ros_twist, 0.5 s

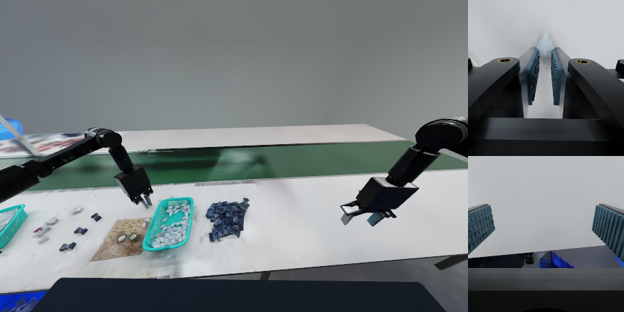R 377 -441 92, 2 1 -100, -4 -100 -1, 84. L 509 435 19, 0 0 -100, 90 -44 0, 11. Base. Camera 100 1 559, 84 1 -54, 1 -100 -1

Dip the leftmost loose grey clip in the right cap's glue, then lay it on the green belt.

right_twist: {linear: {x: 0.000, y: 0.000, z: 0.000}, angular: {x: 0.00, y: 0.00, z: 0.00}}
right_gripper: {position: 0.084}
left_twist: {linear: {x: -0.002, y: 0.003, z: 0.038}, angular: {x: 0.01, y: 0.00, z: 0.01}}
left_gripper: {position: 0.005}
cmd_vel: {linear: {x: 0.000, y: 0.000}, angular: {z: 0.000}}
